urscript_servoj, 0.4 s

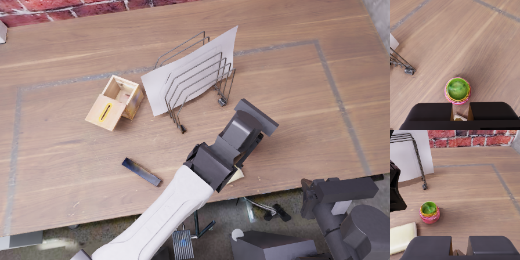R joints -11 25 30 -35 -6 -4, 208 -276 155, 88 -6 -48, -7 -100 1, 0. L joints -50 117 97 -29 0 1, 332 -149 115, 43 -51 -75, -78 -63 -1, 0. Camera 166 -21 773, 33 -4 -94, -17 -99 -2
servoj([-0.1988, 0.4309, 0.5299, -0.6029, -0.1072, -0.0687]) # right
rq_move(255) # right
servoj([-0.8808, 2.0399, 1.6936, -0.5011, -0.0030, 0.0161]) # left
rq_move(255) # left

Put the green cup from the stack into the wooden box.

servoj([-0.2052, 0.4535, 0.5537, -0.6014, -0.1276, -0.0709]) # right
servoj([-0.8831, 2.0429, 1.7044, -0.4832, 0.0033, 0.0071]) # left
